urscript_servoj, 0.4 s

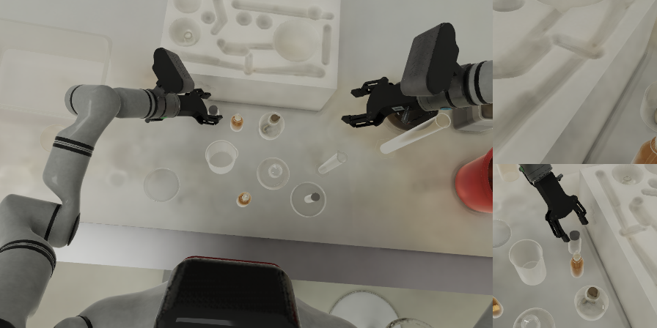R joints 47 67 -91 -67 -87 -96 125, 408 -212 294, 15 47 -87, 96 -29 1, 53. L joints -34 -112 84 65 125 67 -130, 450 86 95, 34 -54 -77, -84 -54 0, 61. Camera 154 12 854, 20 -4 -98, 9 -99 6
servoj([0.8210, 1.1715, -1.5830, -1.1761, -1.5193, -1.6827, 2.1787]) # right
rq_move(48) # right
servoj([-0.5988, -1.9610, 1.4602, 1.1398, 2.1775, 1.1756, -2.2718]) # left
rq_move(17) # left

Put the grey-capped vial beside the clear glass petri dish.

rq_move(45) # right
servoj([-0.5976, -1.9802, 1.4612, 1.0661, 2.1676, 1.1246, -2.2106]) # left
rq_move(13) # left
